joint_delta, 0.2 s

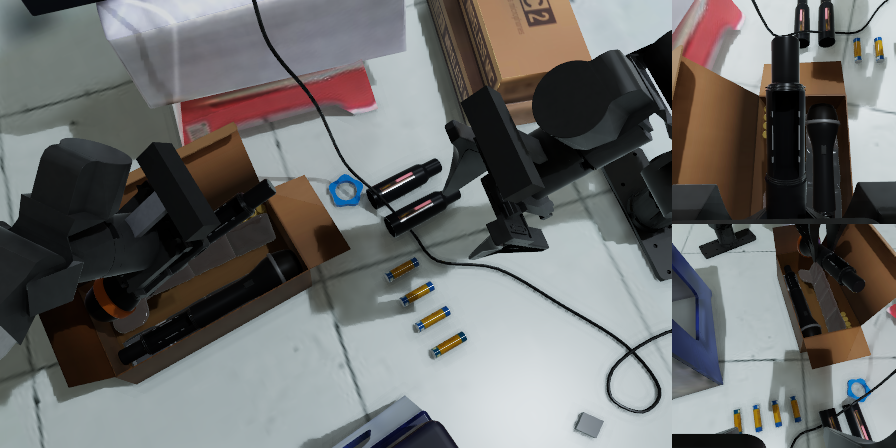R joints 0 72 71 -42 -1 0, 70 -149 226, 15 72 -67, 98 -22 -1, 74. L joints 15 95 83 -45 12 30, 216 145 162, 14 -56 -82, -99 -6 -12, 28. Camera -61 83 813, 31 -18 -93, -49 -87 0

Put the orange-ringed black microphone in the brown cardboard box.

L516489411592523504472
